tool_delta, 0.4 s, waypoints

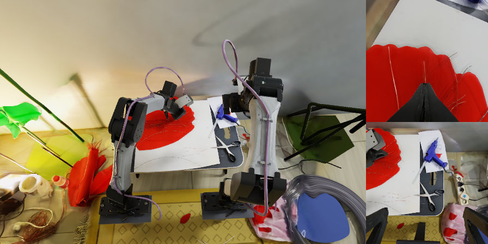R 196 581 458, -4 88 47, 100 1 7, 90. L -12 848 628, 49 82 28, 50 0 -86, 0. Camera 902, -1 83 56, 100 2 0

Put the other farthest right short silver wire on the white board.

R500500500 L475624476483502529500
